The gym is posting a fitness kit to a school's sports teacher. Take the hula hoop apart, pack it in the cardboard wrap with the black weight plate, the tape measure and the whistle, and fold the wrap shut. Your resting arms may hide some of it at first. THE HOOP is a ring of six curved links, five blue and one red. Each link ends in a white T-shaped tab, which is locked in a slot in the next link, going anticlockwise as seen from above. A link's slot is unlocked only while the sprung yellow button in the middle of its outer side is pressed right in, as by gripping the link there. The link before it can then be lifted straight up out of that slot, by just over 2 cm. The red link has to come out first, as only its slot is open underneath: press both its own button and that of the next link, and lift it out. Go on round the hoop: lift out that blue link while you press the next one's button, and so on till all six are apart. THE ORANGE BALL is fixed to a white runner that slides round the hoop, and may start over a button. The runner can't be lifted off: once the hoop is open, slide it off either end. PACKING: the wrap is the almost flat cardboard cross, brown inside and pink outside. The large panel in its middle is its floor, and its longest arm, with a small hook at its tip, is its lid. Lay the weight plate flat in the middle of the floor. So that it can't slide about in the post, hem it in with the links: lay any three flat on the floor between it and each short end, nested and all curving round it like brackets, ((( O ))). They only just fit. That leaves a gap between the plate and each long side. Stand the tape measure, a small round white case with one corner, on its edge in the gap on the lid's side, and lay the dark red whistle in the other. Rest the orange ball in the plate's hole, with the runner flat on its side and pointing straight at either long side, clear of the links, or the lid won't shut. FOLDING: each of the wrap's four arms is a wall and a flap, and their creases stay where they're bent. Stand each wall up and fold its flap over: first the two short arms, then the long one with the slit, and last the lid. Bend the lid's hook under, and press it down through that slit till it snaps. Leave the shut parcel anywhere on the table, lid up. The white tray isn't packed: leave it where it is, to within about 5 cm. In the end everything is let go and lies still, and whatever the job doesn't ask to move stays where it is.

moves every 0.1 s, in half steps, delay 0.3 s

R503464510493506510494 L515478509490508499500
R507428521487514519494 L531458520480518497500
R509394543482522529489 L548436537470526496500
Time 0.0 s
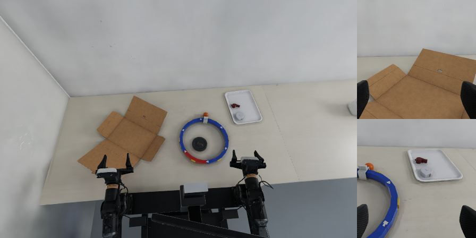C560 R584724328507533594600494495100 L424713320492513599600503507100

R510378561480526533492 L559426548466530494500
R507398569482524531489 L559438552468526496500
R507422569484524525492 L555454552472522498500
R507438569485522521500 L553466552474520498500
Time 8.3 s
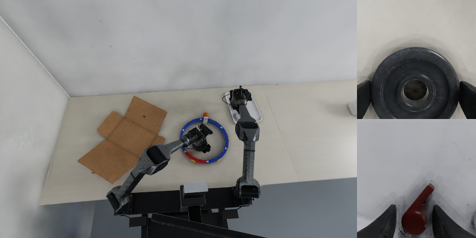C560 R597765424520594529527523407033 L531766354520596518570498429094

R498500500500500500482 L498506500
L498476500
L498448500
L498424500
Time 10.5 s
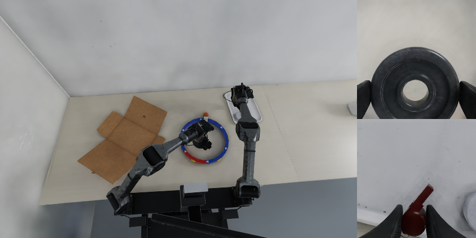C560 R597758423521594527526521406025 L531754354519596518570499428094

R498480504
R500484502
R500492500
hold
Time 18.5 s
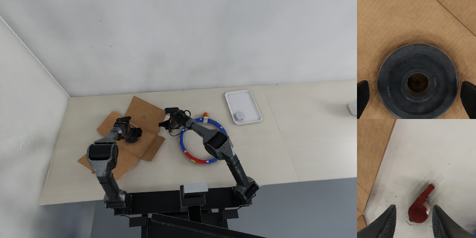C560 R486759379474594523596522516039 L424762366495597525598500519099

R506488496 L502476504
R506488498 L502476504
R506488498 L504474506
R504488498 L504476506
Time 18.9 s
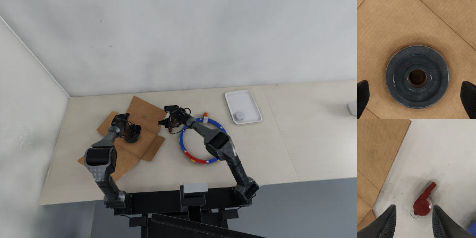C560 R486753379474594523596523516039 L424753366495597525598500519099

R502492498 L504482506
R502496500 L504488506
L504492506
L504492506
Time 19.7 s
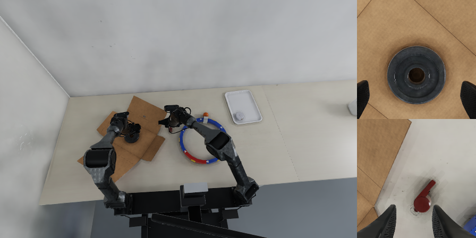C560 R486751379474594523596523516039 L425750366496597525598499519099

hold
R525502518 L525502512498508500490
R548502535502500500500 L551504524496518500490
R561504544 L562508528494522500495
R569504549504498500507 L572518525490526501486
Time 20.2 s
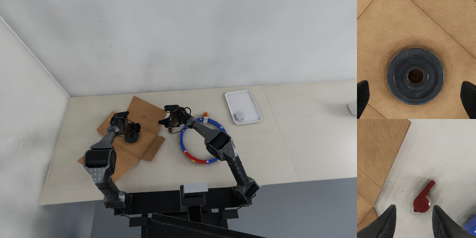C560 R486751379474594523596522516039 L425749366496596526598499519099

R569504549506498500507 L579522521488526501486
R569502549506496500500 L583524522486528503494
R550502537 L563520514490520501500
R552500536504498502505 L565518511490520501487
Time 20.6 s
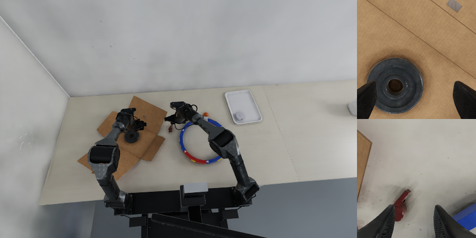C560 R497752386476594524597520516044 L434749372499597525600499508080

R560500534506498502505 L572518509490522501487
R570500539506498502500 L584518510490526503494
R556502534 L566516505492522501500
R556500532506498502500 L566510503492520501486
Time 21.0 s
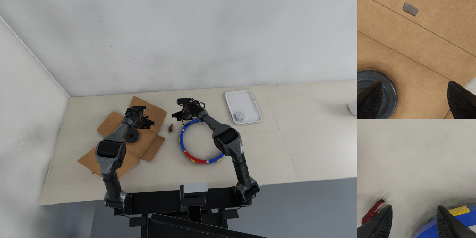C560 R507752392476594526596519518049 L445750376501598521600500495067

R562500530506496500500 L572504503494522502486
R572500533506496500500 L584500504494526502494
R558500528 L568502501494520502500
R560502526506500500508 L566506497494520502500
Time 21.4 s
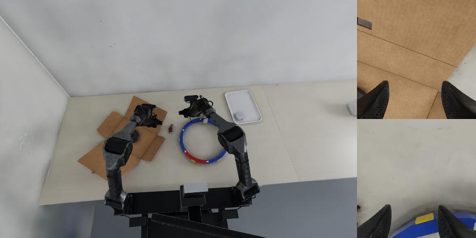C560 R517752397476593527596519519050 L457751379503598518598500483054

R566502525506498500508 L573508495492522501500
R578502527508498501500 L585510494492526503500
R561500522506500500500 L565510490494520504500
R561500520506500500500 L553520486492518503500
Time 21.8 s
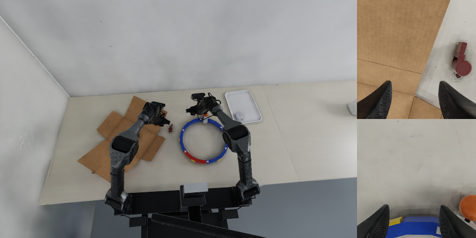C560 R527752401477593529596518520054 L467749380505599517596500472051

R567502519506500500500 L545528487490516503500
R579502519508498499500 L549534487490516503500
R563502516506500500500 L539528487492512503500
R565502514506500498508 L523520488494508504500
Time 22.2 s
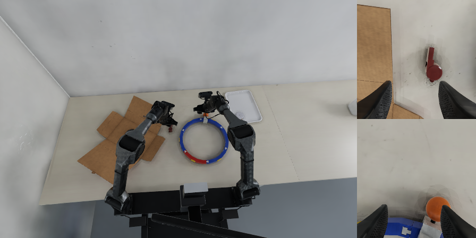C560 R539752405478593531596516521058 L480750380506599513592500460051

R569502513506500498508 L509514493496504502500
R581504512508498499500 L502512496
R563502510506500498500 L502512496
R566502509506500498505 L500512496
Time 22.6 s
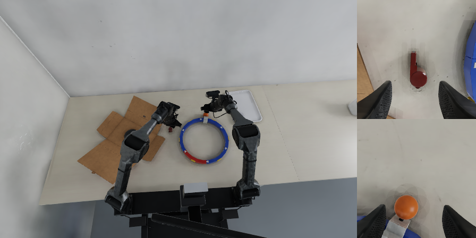C560 R550752407479592532596514522062 L485752379506599510589499455051

R570502505506500498505 L500510496
R584504504508500499500 L500506496
R566504505506500498500 L502504498
R566504501506500498500
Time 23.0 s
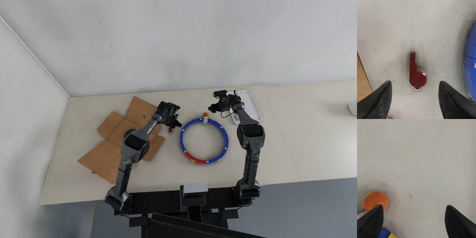C560 R563752408481592534597512523068 L485753379506599510589499454051

R570504499506500496500
R582504496508502497500
R566502499506502496500
R567502495506502496508
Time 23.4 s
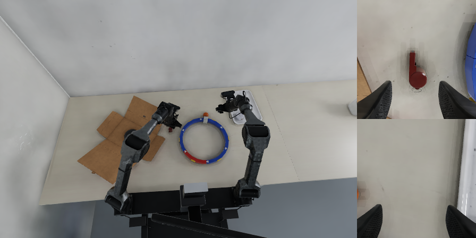C560 R574753407482591536597510524069 L485754379506599509589499454051

R565502492506502496508
R565502492506502496500
R561502494506502496500
R542502497506500498500
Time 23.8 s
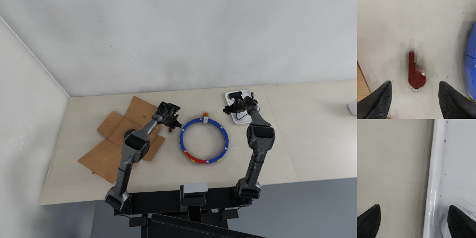C560 R586753406484591538597507524075 L485754379506599509589499454051

R532502496
R528502496504502500500
R526502496
R524500498504502498500
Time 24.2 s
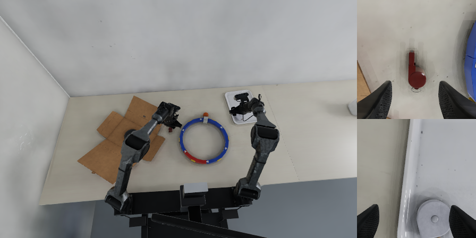C560 R594753405486591540597504524077 L485754379506599509589499454051

R522500498
R522500498
R522502498
R520502497504502500500
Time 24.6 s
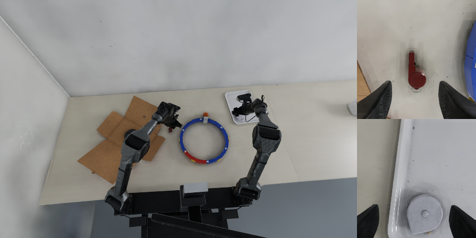C560 R598753404487591540597504524077 L485754379506599509589499454051

R514502499
R508502501
R504500502
R504500502
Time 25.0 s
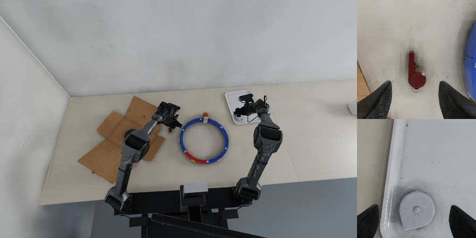C560 R601753403487590541597503524077 L486754379506599509589499454051

R504500502
R504502502
hold
hold
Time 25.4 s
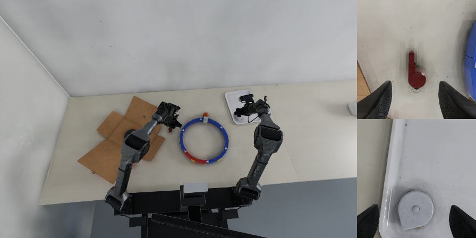C560 R601753403487590541597503524077 L486754379506599509589499454051

hold
hold
R502512500500500500487 L500512496
R506524502500500500487 L501524492498498502500
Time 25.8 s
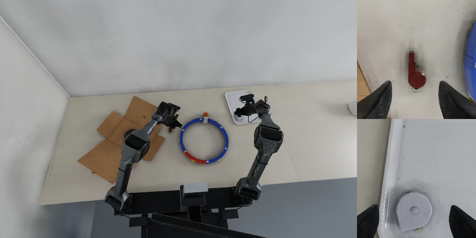C560 R602753404487590542597503524077 L486754379506599509589499454051

R506542502500500500493 L501544492
R504558502 L500558494
R500570498 L498568498
R498572498 L498568500
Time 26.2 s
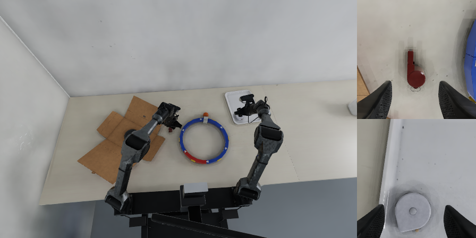C560 R602754404487589543597502524065 L486755378505600508589499454051

R498552498 L498546502
R498530498 L498526502
R496516498498500500471 L498510502
R496512498498500500471 L498506500
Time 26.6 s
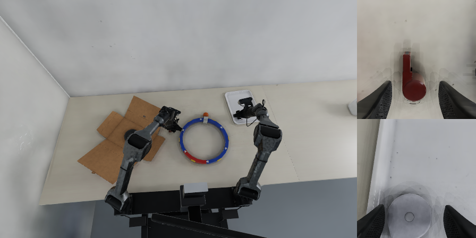C560 R603762404488589543597502523064 L486763377505600507589499454051

R496512498496500500484 L496508500
R496512498496500500486 L496506500
R496512498498500500486 L498504500
R496510498498500500486
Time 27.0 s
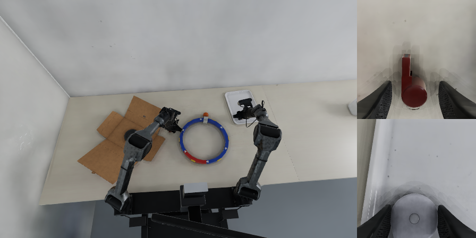C560 R603764404488589544597502523049 L486766377505600507589499454051

R498510498 L498500502502500500460
R498510496 L498500502500500500460
R500508498 L498500500500500500473
R498508498 L500498500500500500485
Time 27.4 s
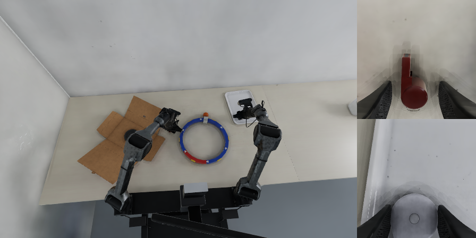C560 R603764404488589544597502523049 L486767377505600507589499455043

R498508498 L498498502500500500485
R498508498 L500498502500500500485
R500508498
R500508496
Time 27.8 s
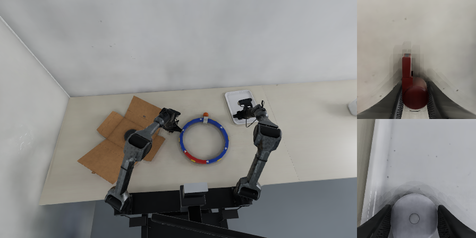C560 R603764404488589544597502522049 L486767377505600507589499455024

R500480496
R500456496
R500458496
R498436498 L498474500
R498414504 L498450500
R499420508 L498448500
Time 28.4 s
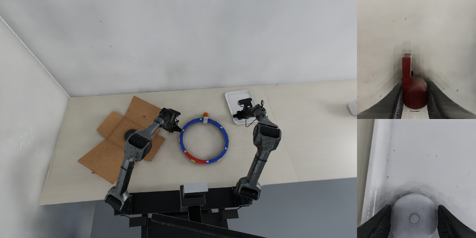C560 R603764404489590542598502522049 L486767377505600507589499455024

R501438508506500500490 L500454500
R502456506 L500466500
R502462506 L498472500
R501462508506500500490 L498474500
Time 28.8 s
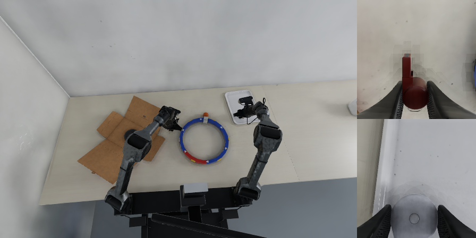C560 R602759403488591540597503523049 L486762377505600508589499455024

R503462508506500498490 L500472500
R504468506506500498490 L500476500
R504478504 L500482502
R502490500 L500486502
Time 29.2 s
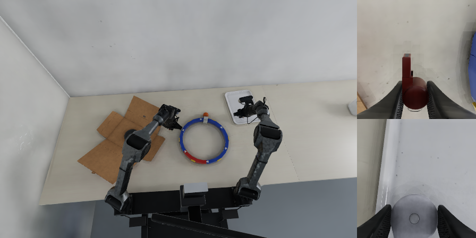C560 R602758403487591540597504523049 L486759377505600507589499455024

L500490500
L500492500
L500492500
L500492500
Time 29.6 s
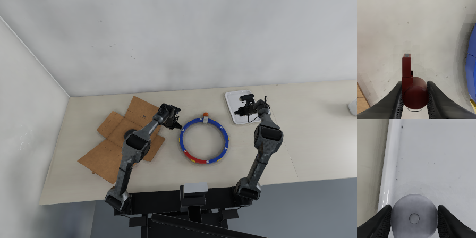C560 R602754404488590542597502523049 L486757377505600507589499455024

L498494500
hold
hold
hold
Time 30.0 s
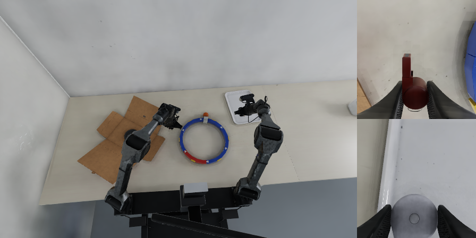C560 R602753404488590542597502523049 L486756377505600508589499455024

hold
R470500504500490504490 L485488507502492498490
R441498508502482506490 L473476512504482498490
R427496511501478508490 L469472514504480496490
R413494512503474510490 L459476511502474498490
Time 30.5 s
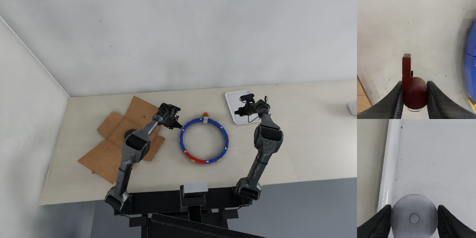C560 R602753404488590542597502523049 L486755377505600508589499455024

R405492512505474510490 L453480509502470498490
R401490513505472510490 L451482507500468498490
R429492509503480508490 L464490504500478500490
R430492503503480508490 L464500502498478500490
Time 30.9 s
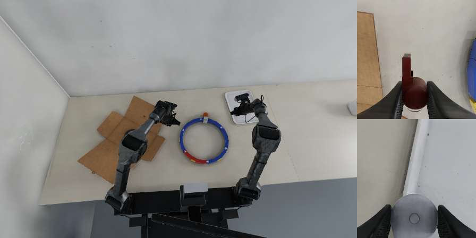C560 R592753405480589541594505534049 L482750380507599512593498464024

R423490505505478510490 L458506499496474502490
R409488506507474511490 L450508499496470502490
R430490503505480508490 L460508499496478502490
R426490499503480510490 L458510501496476502490
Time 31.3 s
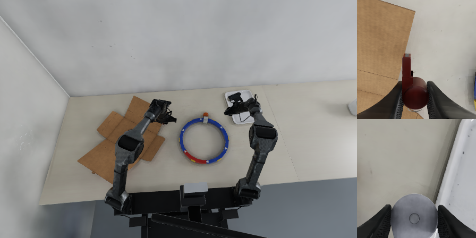C560 R582752405473588540590508544049 L477747381506599514597497476024

R418490496503478510490 L454514501496474502490
R408488496505474512490 L446518500496470502490
R430490497505480510490 L458516499496478502490
R426488495505478510490 L458514501498478500490
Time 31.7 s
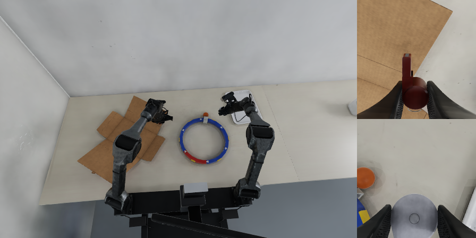C560 R571751406465585539584510554049 L471747381504599513599497489024

R418488490505476512490 L454514505498474500490
R409488488505474512490 L443516506498470500490
R428490491503480510490 L457512507500478500490
R427490487503480510490 L458512505500478500490
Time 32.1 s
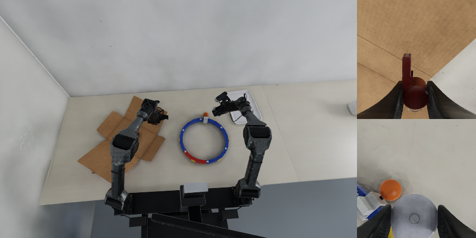C560 R559749405456582536577513563049 L464749381502599511600498502024

R419488484505478512490 L452512505502474500490
R409486482507474515490 L443512506502470500490
R431490485505480512490 L456510505502478500490
R427490479503480512490 L456510505500478502490
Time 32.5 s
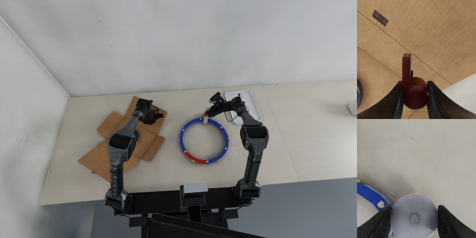C560 R547748403448579532567515573049 L456750381500600509598498518024

R422490475503478512490 L452510503500474500490
R412488470505474514490 L446510500500470500490
R432492475503480512490 L458510499500478500490
R430490473503480512490 L460512499500478500490
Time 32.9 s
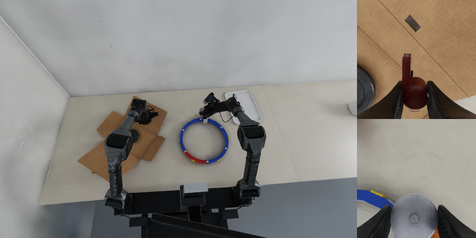C560 R536745401440574529558515580049 L448751382499600509595498531024

R424488469503478514490 L458514497500478502490
R414486464505474514490 L454516497500474502490
R436490472503480512490 L464512498502480502490
R434488467503480512490 L474520498502486500490
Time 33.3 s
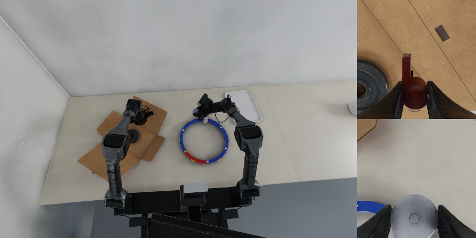C560 R526743398434571525549515586049 L442752381498600508591498542024

R428484465503480514490 L482530499502490500490
R417482460505476516490 L482538499502492500490
R436488468503482514490 L486532499500492500490
R434484463505480514490 L490536499
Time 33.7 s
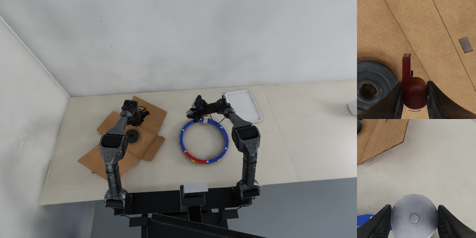C560 R516741394427566520538514591049 L437753381496600508586499551024

R431482459505478516490 L494544500
R423478455507476519490 L496554500
R440484464503482514490 L496544498
R439482460503482514490 L496540498
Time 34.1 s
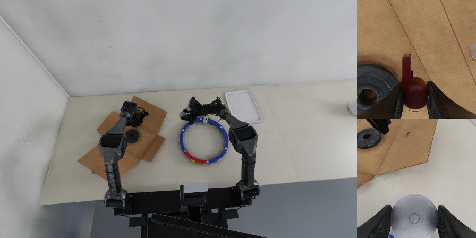C560 R504737389421560514526513596049 L435756381496600509584498554024

R435480455505480516490 L494536498
R429474451507478519490 L494538498
R427472449507478519490 L494532496
R429472447507478519490 L496526496
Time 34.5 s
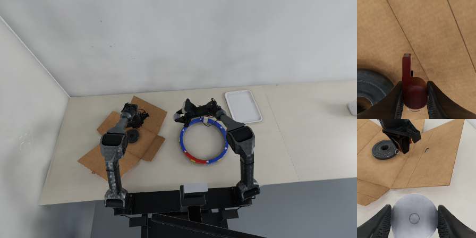C560 R495734384416554508516510598049 L436761381497600509584498554024

R452480463505484514490 L494520496
R473488478501490510490 L494518496
R487494489500496506490 L496518496498500502514
R492498493 L494518496498500502507
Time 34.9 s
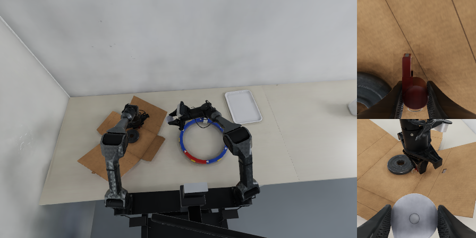C560 R484730377412547501504506600049 L435763381497600509584498554024

R492498493 L496516496
R492498493 L498510498
R492500493 L498504500
R494502496
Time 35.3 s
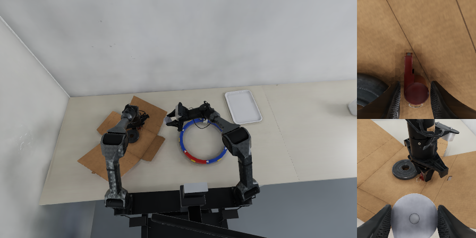C560 R483729375411545500502505600049 L435764381496600508584499554032

R498502496
R498504496
R500504498
L500484500
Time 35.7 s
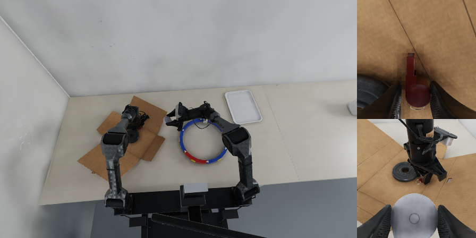C560 R482728375410544500502505600049 L435765380496600508584499555031

L500468500
L500452500
L502440502
L502440502
L502454502
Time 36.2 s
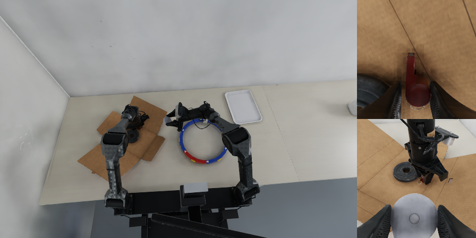C560 R482728375410543499502505600049 L435764380496600508584499555031

L502460502
L502464502
L502462502
L502462502
